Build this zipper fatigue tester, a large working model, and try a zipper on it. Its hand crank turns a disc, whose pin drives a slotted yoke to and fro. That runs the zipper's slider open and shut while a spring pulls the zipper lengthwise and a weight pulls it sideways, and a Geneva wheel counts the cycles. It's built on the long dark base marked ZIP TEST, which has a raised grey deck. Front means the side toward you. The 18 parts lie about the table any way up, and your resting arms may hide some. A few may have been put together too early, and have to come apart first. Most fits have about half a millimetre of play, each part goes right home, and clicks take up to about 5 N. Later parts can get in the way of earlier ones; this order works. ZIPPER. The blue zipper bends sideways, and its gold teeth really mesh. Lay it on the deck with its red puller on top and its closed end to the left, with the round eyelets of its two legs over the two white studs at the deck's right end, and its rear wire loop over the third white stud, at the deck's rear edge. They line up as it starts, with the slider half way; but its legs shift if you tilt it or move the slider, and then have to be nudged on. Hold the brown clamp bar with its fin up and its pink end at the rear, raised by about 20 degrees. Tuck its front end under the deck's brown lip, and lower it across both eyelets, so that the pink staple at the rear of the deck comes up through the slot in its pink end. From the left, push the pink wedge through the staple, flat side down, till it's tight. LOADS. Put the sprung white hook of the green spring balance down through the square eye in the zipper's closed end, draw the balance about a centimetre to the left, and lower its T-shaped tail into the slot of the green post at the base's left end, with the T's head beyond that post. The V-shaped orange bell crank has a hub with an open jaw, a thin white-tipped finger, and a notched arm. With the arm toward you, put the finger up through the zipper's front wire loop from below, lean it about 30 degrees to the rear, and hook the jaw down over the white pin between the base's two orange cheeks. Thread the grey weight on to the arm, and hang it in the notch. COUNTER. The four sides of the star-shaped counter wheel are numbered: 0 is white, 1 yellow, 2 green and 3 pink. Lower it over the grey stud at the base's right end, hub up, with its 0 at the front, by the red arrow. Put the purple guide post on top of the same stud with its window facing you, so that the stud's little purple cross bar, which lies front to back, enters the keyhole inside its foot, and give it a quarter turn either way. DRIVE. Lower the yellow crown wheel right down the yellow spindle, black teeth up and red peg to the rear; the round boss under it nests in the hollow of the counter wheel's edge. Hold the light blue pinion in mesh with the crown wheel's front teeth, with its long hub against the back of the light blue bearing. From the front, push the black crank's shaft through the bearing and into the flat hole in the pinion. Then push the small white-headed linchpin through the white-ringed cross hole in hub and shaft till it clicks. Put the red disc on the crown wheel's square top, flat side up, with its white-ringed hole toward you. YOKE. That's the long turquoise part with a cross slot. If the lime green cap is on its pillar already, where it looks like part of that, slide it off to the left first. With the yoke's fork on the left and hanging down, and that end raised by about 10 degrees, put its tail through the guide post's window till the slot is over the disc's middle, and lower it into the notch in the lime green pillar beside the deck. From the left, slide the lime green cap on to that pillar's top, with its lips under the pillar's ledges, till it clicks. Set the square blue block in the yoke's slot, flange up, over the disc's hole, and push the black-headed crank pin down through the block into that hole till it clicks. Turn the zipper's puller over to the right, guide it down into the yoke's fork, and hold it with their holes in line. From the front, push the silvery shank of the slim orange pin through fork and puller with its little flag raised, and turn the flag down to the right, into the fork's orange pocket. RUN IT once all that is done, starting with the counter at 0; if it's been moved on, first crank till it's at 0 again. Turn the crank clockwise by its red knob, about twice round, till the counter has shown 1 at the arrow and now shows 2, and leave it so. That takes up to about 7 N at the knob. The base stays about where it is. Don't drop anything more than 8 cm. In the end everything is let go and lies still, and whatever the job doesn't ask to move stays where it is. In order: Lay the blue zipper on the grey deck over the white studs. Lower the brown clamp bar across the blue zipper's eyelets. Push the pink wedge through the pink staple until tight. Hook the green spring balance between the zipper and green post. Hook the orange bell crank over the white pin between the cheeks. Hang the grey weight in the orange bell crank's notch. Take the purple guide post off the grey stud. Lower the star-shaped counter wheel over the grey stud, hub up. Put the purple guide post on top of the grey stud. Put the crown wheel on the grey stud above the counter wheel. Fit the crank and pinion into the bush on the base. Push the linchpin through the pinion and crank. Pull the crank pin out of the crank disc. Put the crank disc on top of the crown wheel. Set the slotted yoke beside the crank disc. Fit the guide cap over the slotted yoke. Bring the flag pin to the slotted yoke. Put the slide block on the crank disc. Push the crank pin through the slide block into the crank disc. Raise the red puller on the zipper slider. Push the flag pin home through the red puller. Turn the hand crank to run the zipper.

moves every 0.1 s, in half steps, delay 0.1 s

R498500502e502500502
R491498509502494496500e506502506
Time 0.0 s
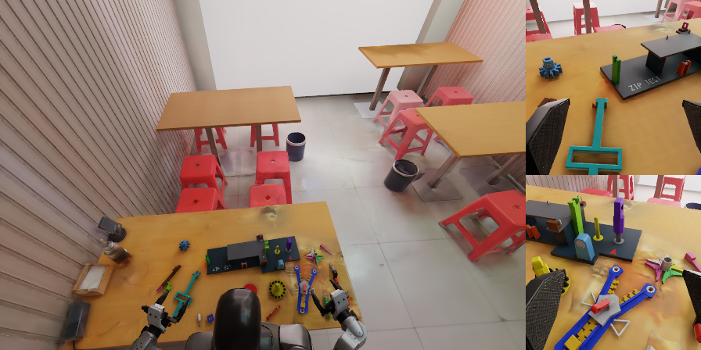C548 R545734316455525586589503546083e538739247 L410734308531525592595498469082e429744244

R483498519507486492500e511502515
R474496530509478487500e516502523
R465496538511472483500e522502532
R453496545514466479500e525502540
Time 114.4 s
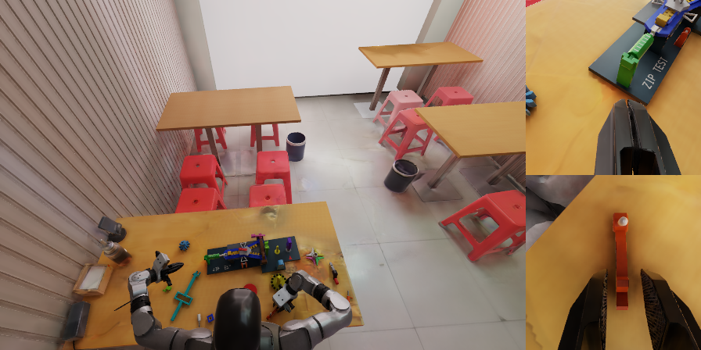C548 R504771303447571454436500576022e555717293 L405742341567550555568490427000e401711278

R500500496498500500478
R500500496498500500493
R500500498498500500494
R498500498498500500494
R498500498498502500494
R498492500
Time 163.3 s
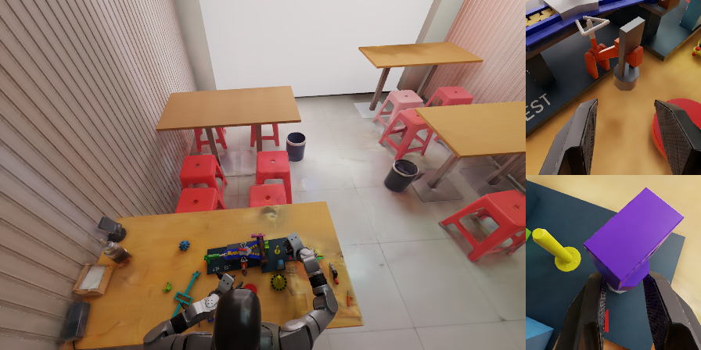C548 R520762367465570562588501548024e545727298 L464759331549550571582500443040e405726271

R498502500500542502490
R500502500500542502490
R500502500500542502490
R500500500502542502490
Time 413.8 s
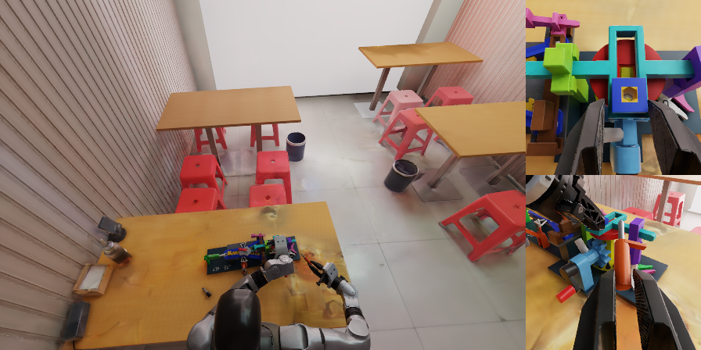C548 R538741340428513568569501573011e562709273 L506747359488572568599502515035e472716305

L500496502
hold
hold
hold
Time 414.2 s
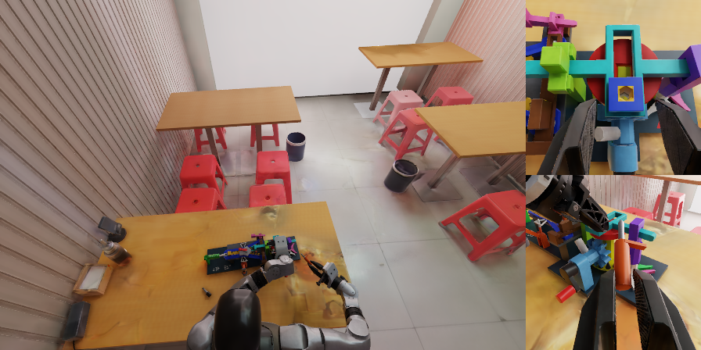C548 R538741340428513568569501573011e562709273 L507747359489572569599501515042e472716305

L500492498
L498484498
L498468494
L501456492
L503454492
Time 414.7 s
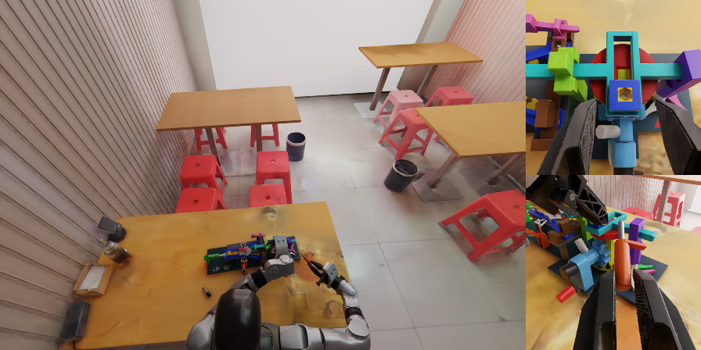C548 R538741340428513568569501573011e562709273 L507743359489571569599501515042e472715305

L501460492
L498476496
L498490498
L496496500
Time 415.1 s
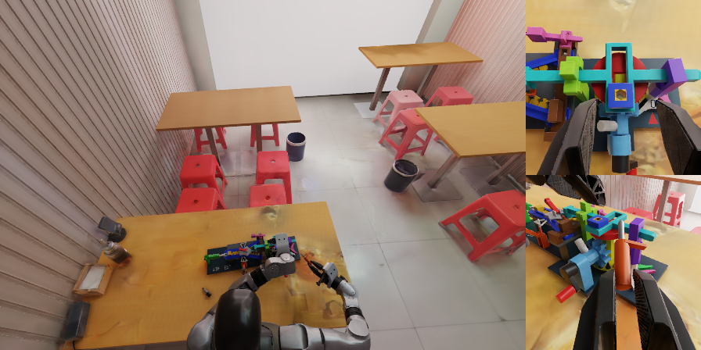C548 R538741340428513568569501573011e562709273 L508737358489571569599501515042e472713305

L496498502
hold
hold
hold
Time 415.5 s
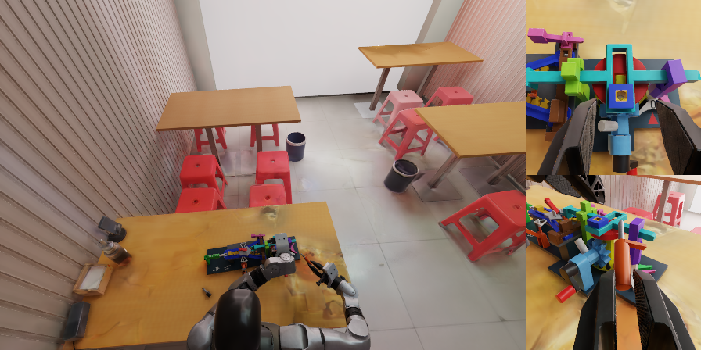C548 R538741340428513568569501573011e562709273 L507737358489571569599501515042e472713306

hold
L497484520505500488500
L495466542510498477500
L485462573523502462500
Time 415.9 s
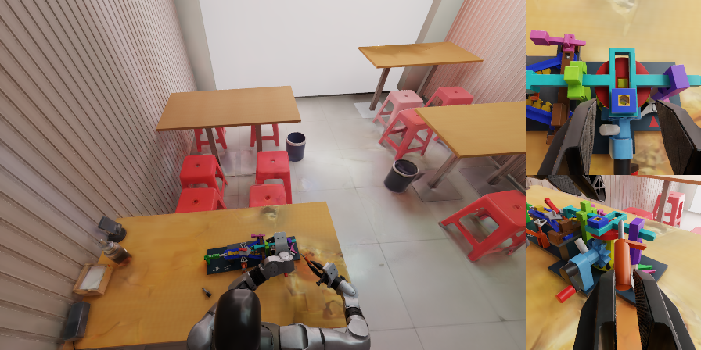C548 R538741340428513568569501573011e562709273 L506736360491571570599498516042e470713307

L479468593532508452500
L465466594545516459500
L464458584555522468500
L466446560559532482500
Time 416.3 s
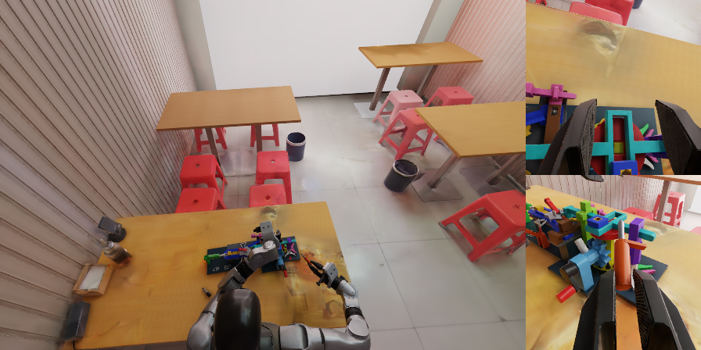C548 R538741340428513568569501573011e562709273 L499733376510557581595470509042e460717310

L471438542563540493500
L481436515562548505500
L488440495559552512500
L498448472553558522500
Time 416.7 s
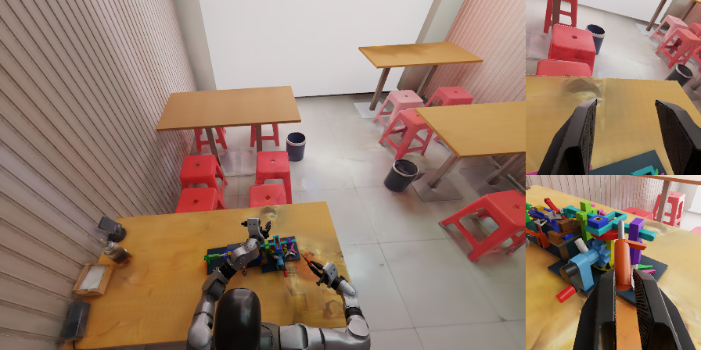C548 R538741340428513568569501573011e562709273 L492725384532527591592470477042e444722310

L505456456550562528500
L507474438544564535500
L507486426537566539500
L504500414531568544500
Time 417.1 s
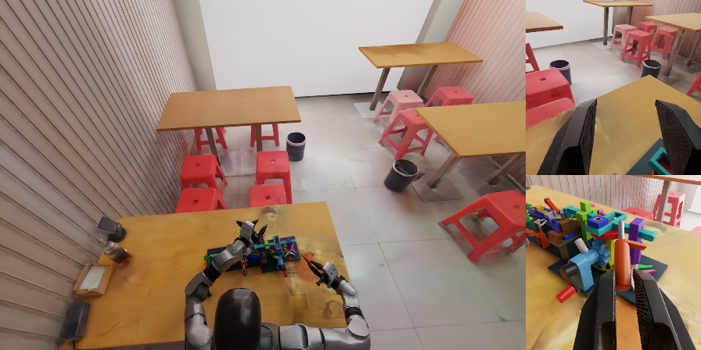C548 R538741340428513568569501573011e562709273 L490720377561512579579497439042e430721308

L499512408529568548500
L489524405524566554500
L479530402520564556500
L463540405516560559500
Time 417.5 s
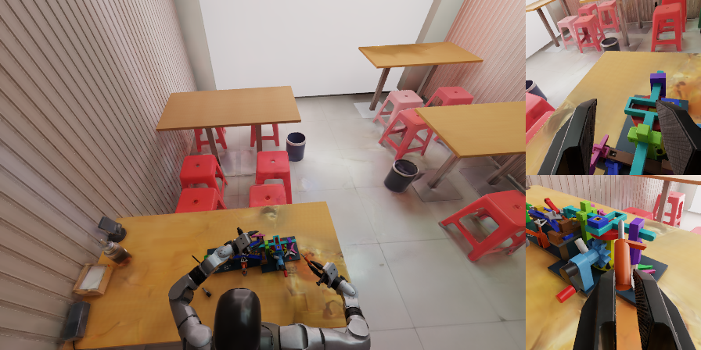C548 R538741340428513568569501573011e562709273 L488724361582526551544527414042e418715303

L451548404512560561500
L433552409509556565500
L418554412507552569500
L402554419505548571500
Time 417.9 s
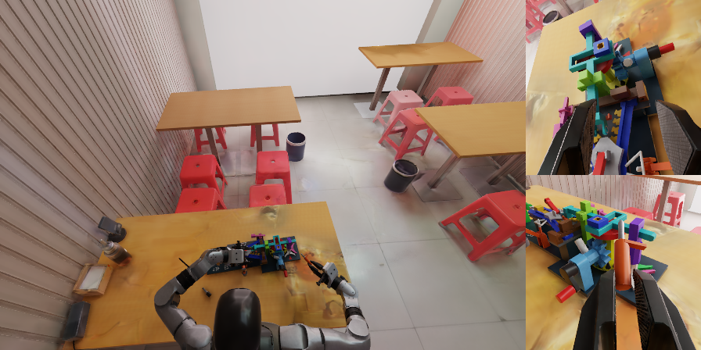C548 R538741340428513568569501573011e562709273 L478734343579557523498540408042e411708298

L393552422503544572500
L381548431501538572500e477458460
L374544437501534574500e481460458
L366546442499528572500
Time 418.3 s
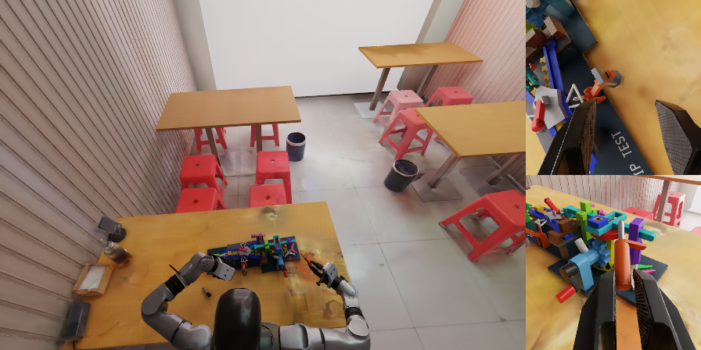C548 R538741340428513568569501573011e562709273 L459743329550586505458530414042e406701290

L364548444497524572500
L383556455499516562500
L402568465500512552500
L437566479502506532500
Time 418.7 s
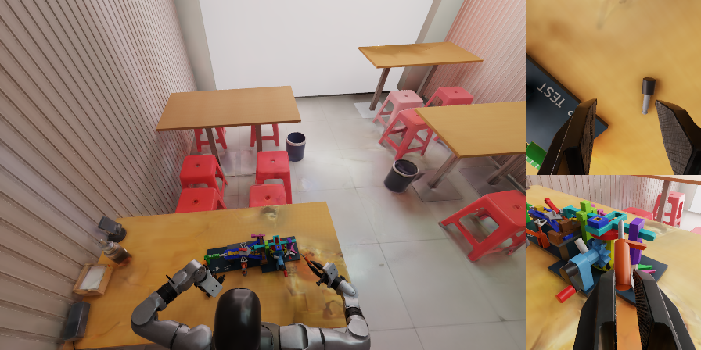C548 R538741340428513568569501573011e562709273 L437753319512599499439507421042e403697284

L464556495505502518500
L484532505503500508500
L493514508
L495502508
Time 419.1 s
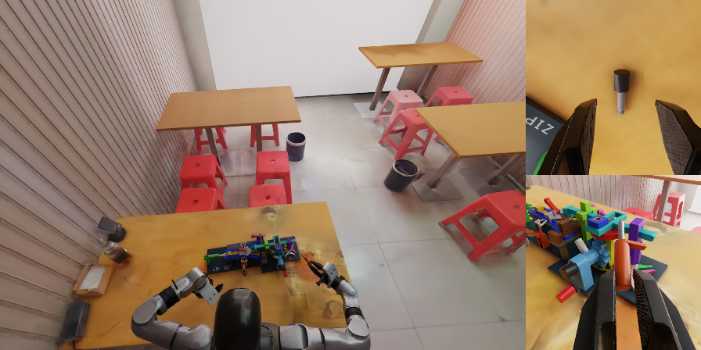C548 R538741340428513568569501573011e562709273 L431762316501600499436500423042e402699283

L496500506
L496500506
L496500506
L498500504
L500498504
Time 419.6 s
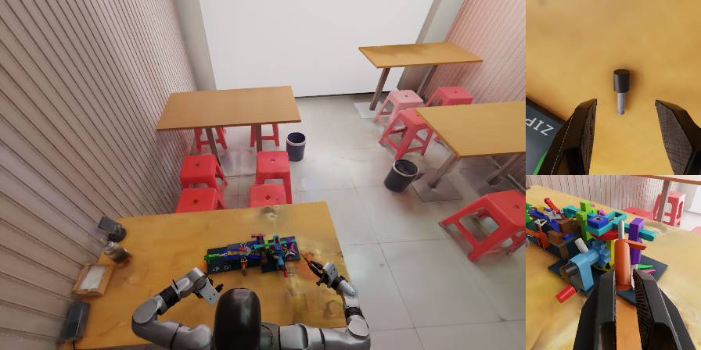C548 R538741340428513568569501573011e562709273 L431762316501600499436500423042e403699283

hold
hold
hold
hold
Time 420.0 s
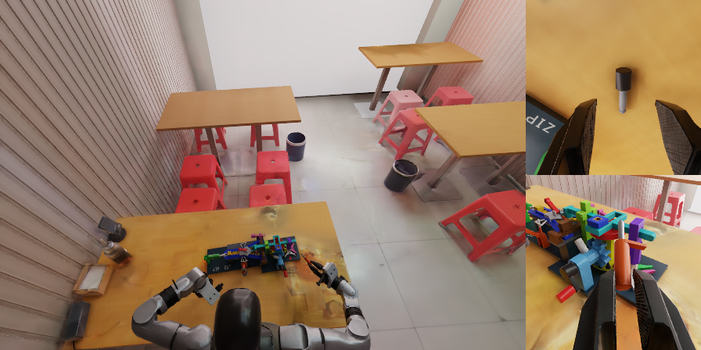C548 R538741340428513568569501573011e562709273 L431762317501600499436500423042e403700283

L498516500500498498487
L498532502498498498487
L498544502500498498493
L498546502
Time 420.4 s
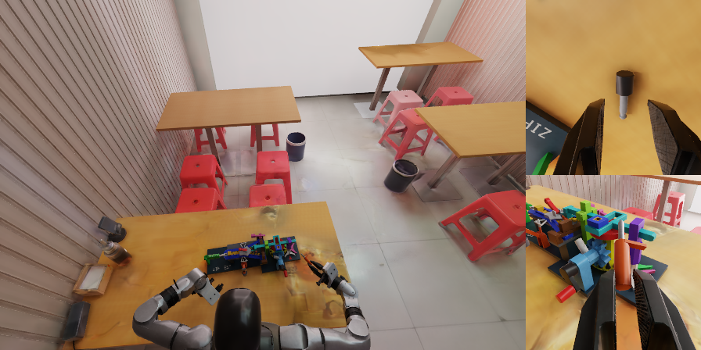C548 R538741340428513568569501573011e562709273 L431765317502600499437501422030e403701284

L498542500
L498538502
L498524500
L498512500
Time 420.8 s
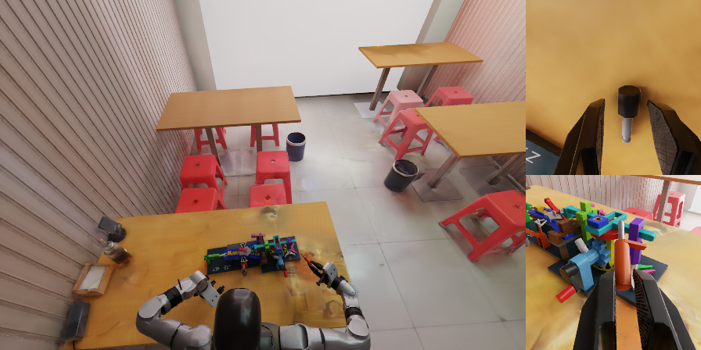C548 R538741340428513568569501573011e562709273 L431772317503600500437501422030e403704285

hold
hold
L500502498498502502477
L500502496498502502477
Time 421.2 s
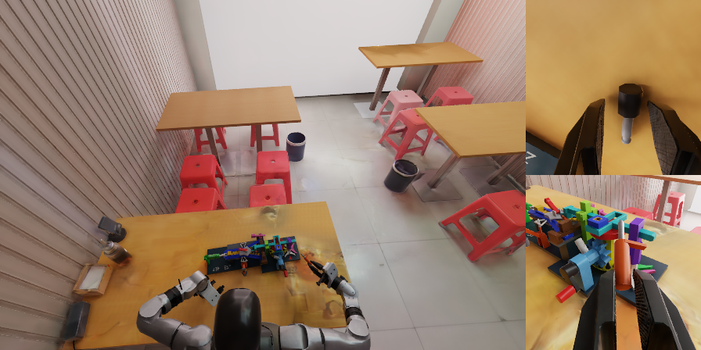C548 R538741340428513568569501573011e562709273 L431773318502600500438501421023e403705286

L498500498498500500490
L500500498500500500492
L498500498500500500492
L498500498500500500492
